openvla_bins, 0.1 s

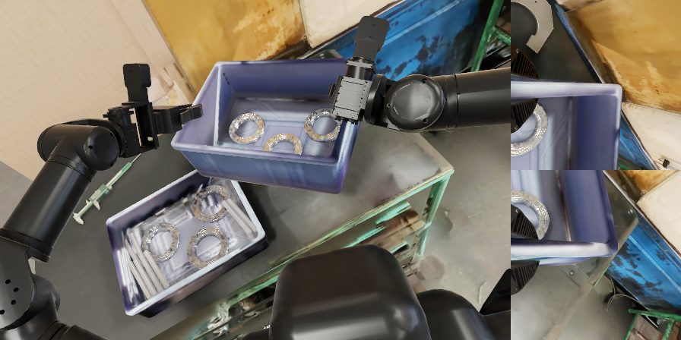R 220 -156 770, 26 -13 96, 94 27 -22, 21. L -152 -152 877, 47 -32 82, 88 9 -47, 19. Camera 875, -25 -52 -82

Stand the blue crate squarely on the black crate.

125 129 129 127 127 126 0 125 131 127 127 127 126 0
